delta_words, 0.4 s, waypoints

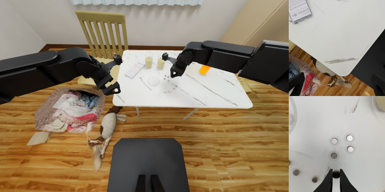R 168 417 381, -17 98 9, 50 1 87, 10. L -148 347 265, 28 94 19, 57 0 -82, 99. Base. Camera 468, 0 87 50, 100 0 0

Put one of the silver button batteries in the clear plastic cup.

R left 2 up 8 away 4 tipaway 1 tipleft 1 close 6 L right 0 open 1 B500500500
